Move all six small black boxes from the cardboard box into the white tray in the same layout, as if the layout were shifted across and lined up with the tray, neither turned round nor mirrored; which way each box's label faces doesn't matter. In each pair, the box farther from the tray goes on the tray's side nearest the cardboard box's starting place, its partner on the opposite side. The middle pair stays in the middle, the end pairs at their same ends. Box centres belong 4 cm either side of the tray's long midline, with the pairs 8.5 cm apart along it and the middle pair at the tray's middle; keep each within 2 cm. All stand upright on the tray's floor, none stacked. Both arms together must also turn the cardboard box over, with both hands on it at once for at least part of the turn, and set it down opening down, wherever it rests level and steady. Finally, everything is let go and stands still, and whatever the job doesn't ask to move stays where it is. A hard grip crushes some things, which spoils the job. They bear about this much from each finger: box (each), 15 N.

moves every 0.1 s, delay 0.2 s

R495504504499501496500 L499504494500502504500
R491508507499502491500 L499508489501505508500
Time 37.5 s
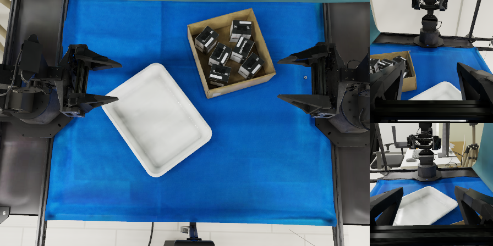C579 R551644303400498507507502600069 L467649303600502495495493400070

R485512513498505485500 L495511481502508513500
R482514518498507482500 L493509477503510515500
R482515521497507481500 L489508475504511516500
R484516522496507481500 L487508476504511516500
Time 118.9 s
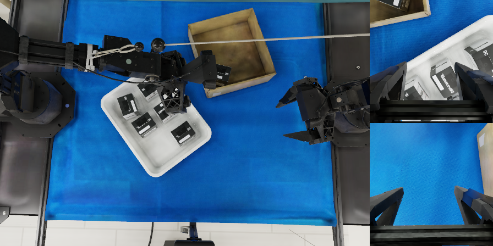C579 R562681287444582491483499598069 L504691312529596502503501400064

L537489524499512499500
L538488525499513499500
L536488525499513499500
L533490524499510498500
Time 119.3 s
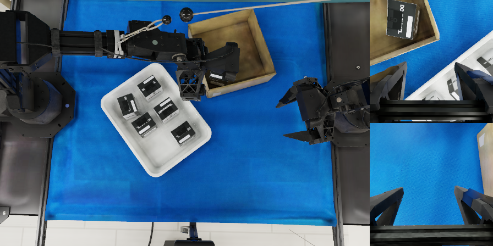C579 R562681287444582491483499598069 L516691319525597497485500401064

L529491521499508498500
L526491517499506498500
L522490515500505497500
L516489510500503497500
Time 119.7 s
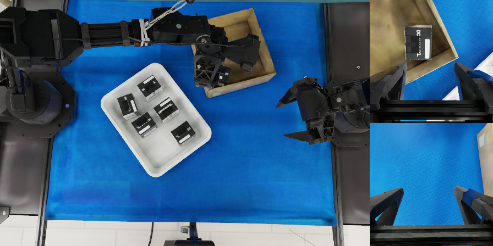C579 R562681287444582491483499598069 L525692326522597493473499404064

L510491507500501496500
L506494505500500496500
L504496504500500496500
L503498504499499496500
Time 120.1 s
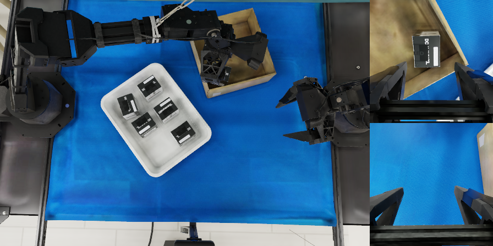C579 R562681287444582491483499598069 L528693327521597492470499405064

L501500504499499497500
L501500504
L501500504
L501497503
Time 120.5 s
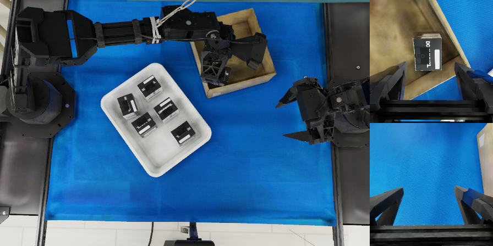C579 R562681287444582491483499598069 L528695328522597492470499405064

L501494503
L501492503
L502491503
L502490503
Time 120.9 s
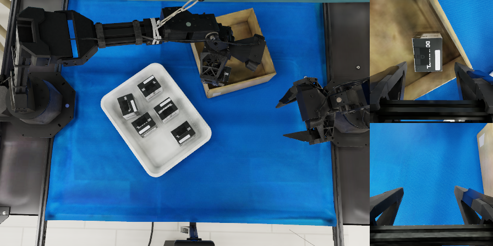C579 R562681287444582491483499598069 L527697328522597492470499405064

L502490503
L502491503
L502492502
L502492500
L501492500
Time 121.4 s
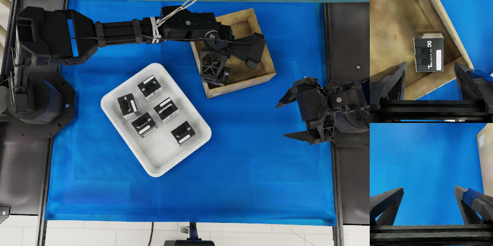C579 R562681287444582491483499598069 L528697329523597492470499404064

L501494500
L501496500
L501498500
hold
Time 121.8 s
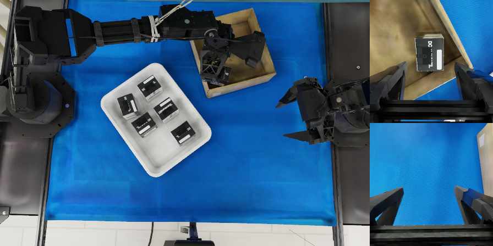C579 R562681287444582491483499598069 L528695329524597492470499404064

hold
L501510500
L502520501500499500500
L501521501
L499526500
L497530500
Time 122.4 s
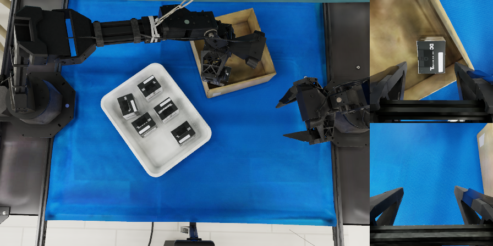C579 R562681287444582491483499598069 L529696329527596492471501404064

L496528500499499503500
L496527500499499503500
L496527500499500503500
L496527500500500503500
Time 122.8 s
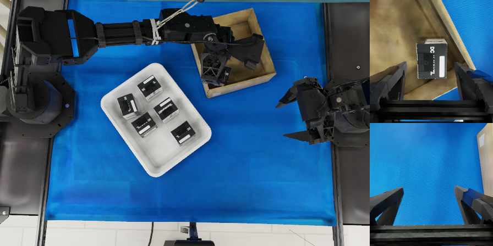C579 R562681287444582491483499598069 L529701329527596492471501404064

L496522500500500503500
L496521500500500503500
L496522499499500504500
L496524499499500504500
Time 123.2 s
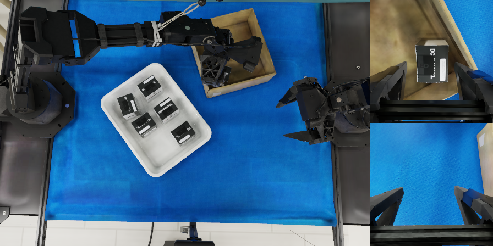C579 R562681287444582491483499598069 L529703329528596493472501404064

L496524499499500503500
L496521499
L496518500500500503500
L496516499500500503495
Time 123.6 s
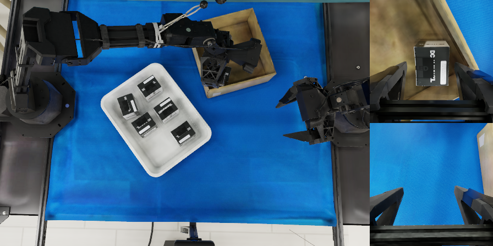C579 R562681287444582491483499598069 L529706329528596492471501404064

L495516499499500504495
L496515499499500504492
L495515499499500503492
L497511500500500502492
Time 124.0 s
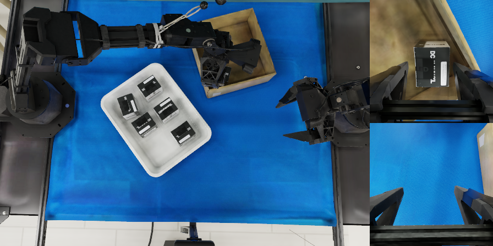C579 R562681287444582491483499598069 L529708329526596492471500404056

L498506500500500501492
L499504500500500501492
L499502500500500501492
L499502500500500501492
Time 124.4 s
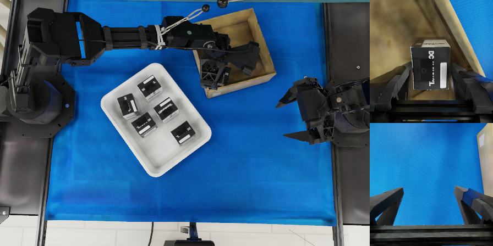C579 R562681287444582491483499598069 L528709329525596492471500404047

L499502500500500501495
L500501500500500500495
L500501500500500500506
hold
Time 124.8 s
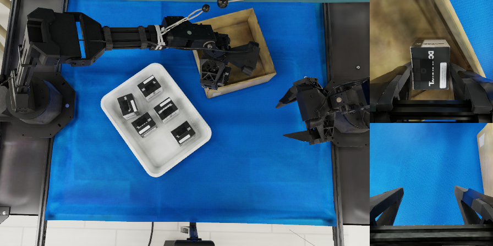C579 R562681287444582491483499598069 L528709329525596492471500404047

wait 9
L503495500
L507489501
L507475501
L506461501
L507448501
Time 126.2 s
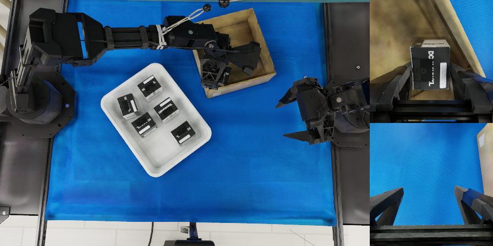C579 R562681287444582491483499598069 L528709329522597492471498404047

L507437501501500496500
L502430497501498495500
L498428493501497494500
L489442482502493494500
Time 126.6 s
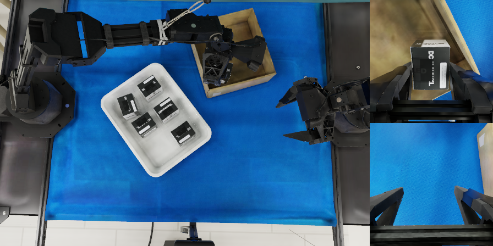C579 R562681287444582491483499598069 L528696329519598491473497404047

L483456473502490494500
L480470466501490495500
L479479462501489496500
L477485464501488496500
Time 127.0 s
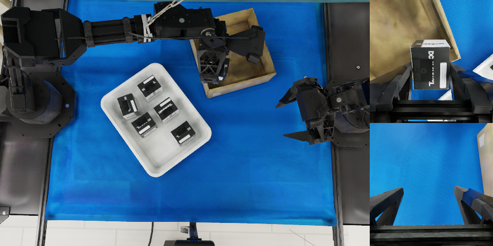C579 R562681287444582491483499598069 L522687323522597495485498401047

L476487463502487496500
L485487474502492496500
L485488475501492496500
L482490473501489496500
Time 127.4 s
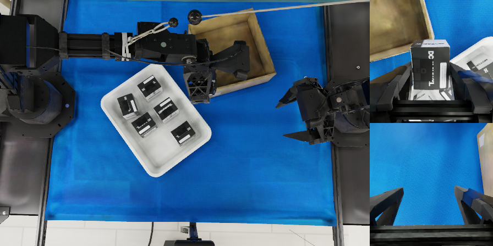C579 R562681287444582491483499598069 L514686312522597500500500400047

L478490467501487496500
L486489473501494496500
L485490473501494496500
L482492473501489497500
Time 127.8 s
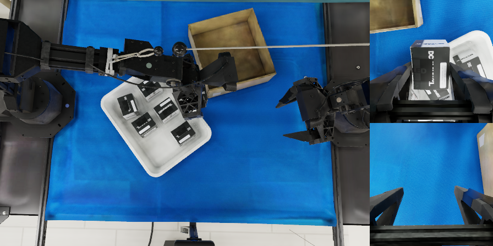C579 R562681287444582491483499598069 L506687302523597504516500401047

L477492467501487497500
L485492474501493497500
L485492474501493497500
L481493474501489497500
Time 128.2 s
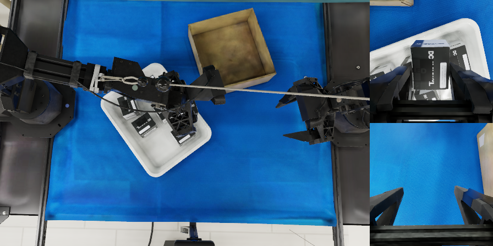C579 R562681287444582491483499598069 L499688294522597508530501405047

L477493467501488497500
L484493474501494497500
L484496476501494497500
L481498476501489498500
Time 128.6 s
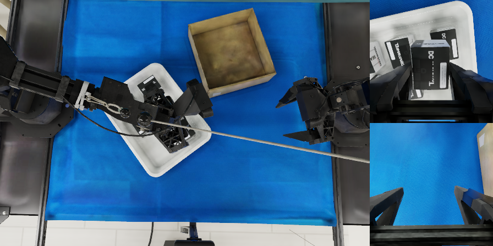C579 R562681287444582491483499598069 L493689285522597512543502410047

L477500468500487498500
L479510468500491498500
L483519475501494498500
L489519484501497498500
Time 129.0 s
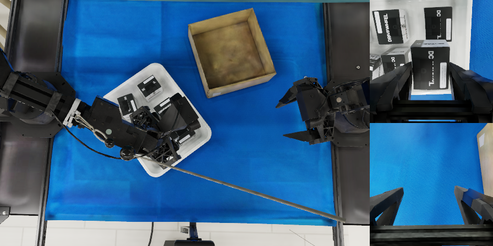C579 R562681287444582491483499598069 L486691276520597515556502417047

L495523492
L498523497
L500522499
L500516499
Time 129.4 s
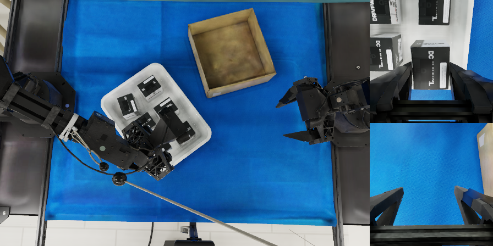C579 R562681287444582491483499598069 L483699273521596516559501419047

L500513499
L500511499
L500509499
L500508499
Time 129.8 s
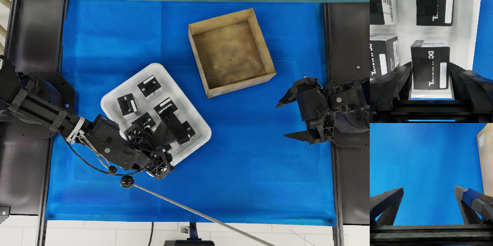C579 R562681287444582491483499598069 L483705273521596516559501419047

L500508499
L500508499
L500507499
L500503499
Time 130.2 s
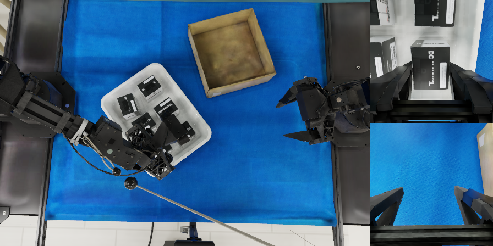C579 R562681287444582491483499598069 L483708273521596516559501419047

hold
hold
hold
R500500510501503502500 L500499499501501499518
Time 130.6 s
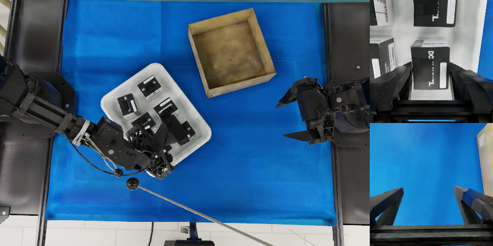C579 R562681287444582491483499598069 L483709273521596517558501419047

R500500519503506505500 L500499498500501499518
R498499528506508511500 L502492497499501498512
R497499532509508515500 L505484497498500496500
R496498530510506517500 L506469500496500492500
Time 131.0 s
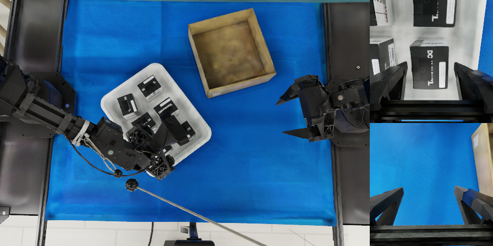C579 R562681293437577498488493599069 L483709273522596517558501419064

R496497528511505516500 L507457502494501489500
R496498523509504512500 L505460504494501490500
R496498524509504511500 L505468517494503489505
R497499527509505512500 L507474530494505487505
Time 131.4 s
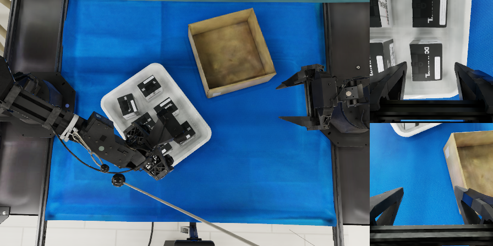C579 R561679301424564509495480598069 L484698273532594510556490418065

R498499525508505511500 L508478532495505487500
R498499527508505509500 L509484535497505487500
R498499530509505508500 L509490537499506487500
R498498536510506509500 L511491541499506486500
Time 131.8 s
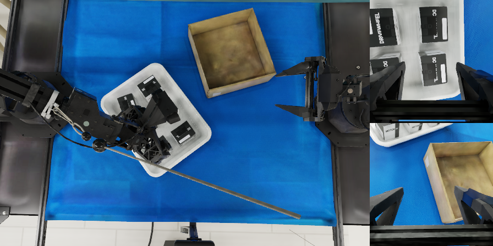C579 R560679308418554518502471596069 L486692282543590503548480415068

R499500525506505506500 L509493530499502490500
R500502526506505505500 L510493530501502489500
R500503531508504505500 L511494533503504488500
R501503539510506505500 L512493539504504486500
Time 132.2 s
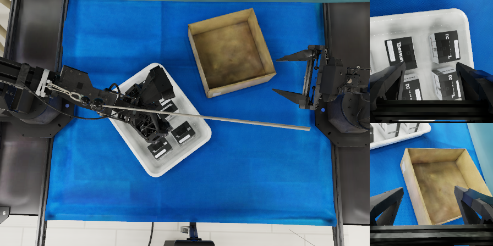C579 R559677317414544527509461592069 L489691293554584500540475412068

R503501537509505504500 L512493542506502486500
R505505527504501501500 L509494527504500490500
R507508528503499499500 L509493526505501491500
R509512534504499498500 L509494529507502490500
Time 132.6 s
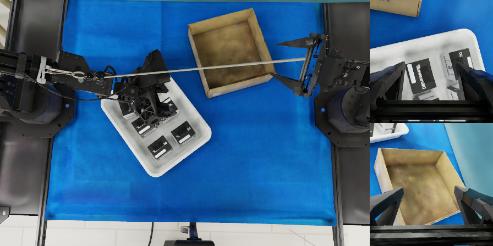C579 R560677330414535537518453587069 L493690305566575502531475408068

R507508526 L508494525505501492500
R508507525495498500500 L508495530506500491500
R508506524490493499500 L510495534509501489500
R512506529489495498500 L510497536509500490500
